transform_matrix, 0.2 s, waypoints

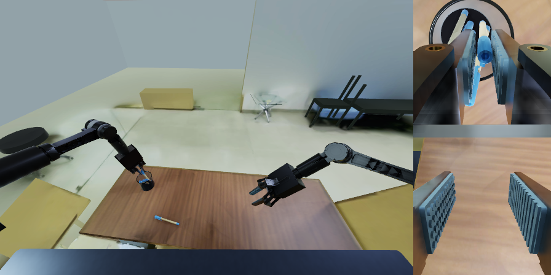R 419 -206 222, 0 57 -82, 100 0 -1, 40. L 621 390 148, 21 0 -98, 77 -62 16, 12. Base. Camera 106 -1 820, 78 1 -63, 0 -100 -1
right matrix: 0.007 1.000 -0.004 0.419 0.821 -0.004 0.571 -0.206 0.571 -0.007 -0.821 0.222; gripper: 0.040
left matrix: 0.607 0.767 0.207 0.621 0.785 -0.620 -0.003 0.390 0.126 0.164 -0.978 0.148; gripper: 0.012
base: 0.000 0.000 0.000

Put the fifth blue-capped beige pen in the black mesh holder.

right matrix: 0.009 1.000 -0.004 0.419 0.822 -0.005 0.570 -0.206 0.570 -0.008 -0.822 0.222; gripper: 0.043
left matrix: 0.607 0.767 0.207 0.623 0.785 -0.620 -0.003 0.390 0.126 0.164 -0.978 0.138; gripper: 0.009
